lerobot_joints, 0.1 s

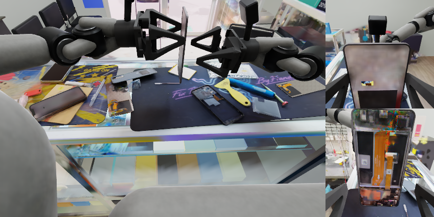R joints -52 74 -57 -120 71 -17 -54, 436 -33 165, 0 100 0, 100 0 3, 86. L joints -64 72 -64 -118 78 -14 -54, 436 20 208, -1 -100 1, -100 1 -1, 73. Torso joints 680. Base. Camera 65 62 356, 68 -1 -73, -2 -100 0
{"right_j1.pos": -51.6, "right_j2.pos": 73.6, "right_j3.pos": -56.9, "right_j4.pos": -120.0, "right_j5.pos": 71.1, "right_j6.pos": -16.7, "right_j7.pos": -54.1, "right_grip.pos": 96, "left_j1.pos": -64.2, "left_j2.pos": 72.0, "left_j3.pos": -64.0, "left_j4.pos": -118.2, "left_j5.pos": 78.2, "left_j6.pos": -14.3, "left_j7.pos": -53.8, "left_grip.pos": 81, "t1.pos": 680.0, "forward.pos": 0.0, "left.pos": 0.0, "turn_left.pos": 0.0}

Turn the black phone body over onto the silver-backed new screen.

{"right_j1.pos": -51.5, "right_j2.pos": 73.4, "right_j3.pos": -56.9, "right_j4.pos": -120.1, "right_j5.pos": 71.0, "right_j6.pos": -16.5, "right_j7.pos": -53.8, "right_grip.pos": 98, "left_j1.pos": -63.9, "left_j2.pos": 71.9, "left_j3.pos": -64.0, "left_j4.pos": -117.9, "left_j5.pos": 77.7, "left_j6.pos": -14.7, "left_j7.pos": -54.3, "left_grip.pos": 70, "t1.pos": 680.0, "forward.pos": 0.0, "left.pos": 0.0, "turn_left.pos": 0.0}
